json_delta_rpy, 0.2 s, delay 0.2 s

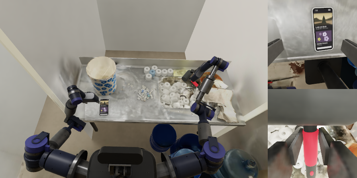R 695 -535 259, 19 14 -97, 79 -61 6, 23. L 436 270 277, 21 -15 -97, -2 -99 15, 90. Camera -105 -38 1377, 52 0 -85, 2 -100 2

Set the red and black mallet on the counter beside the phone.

{"right": {"position": {"x": -8.1, "y": 76.8, "z": -13.8}, "rotation": {"roll": -1.6, "pitch": 2.7, "yaw": 4.6}, "grip": 0.00}}
